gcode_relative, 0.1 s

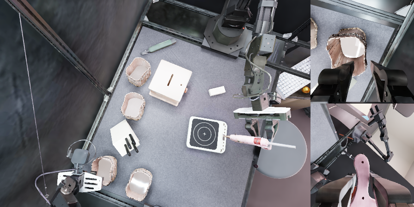R -178 26 306, -52 78 -33, -62 -8 78, 22. L 335 340 117, 2 -17 -99, 96 27 -3, 32. Camera 135 148 914, 7 -20 -98, -94 -35 0

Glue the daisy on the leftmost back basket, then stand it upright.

T1 G91 G1 X0.0 Y0.0 Z0.0 A0.0 B0.0 C0.0 S0.0
T2 G91 G1 X0.0 Y0.0 Z0.0 A0.0 B0.0 C0.0 S32.6
